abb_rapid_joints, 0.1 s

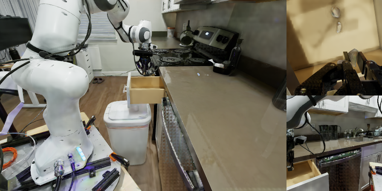R joints 30 30 -6 -96 4 125 -14, 607 280 -10, -3 -2 -100, -60 80 0, 20. Camera -27 -492 350, 55 68 -49, 78 -63 0
MoveAbsJ [29.5,29.8,-5.6,-96.2,3.6,124.8,-14.0], vmax, fine, tool0;
g_MoveTo 19.9;

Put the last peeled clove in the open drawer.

MoveAbsJ [29.2,34.1,-4.8,-94.3,3.6,128.7,-16.7], vmax, fine, tool0;
g_MoveTo 0.0;
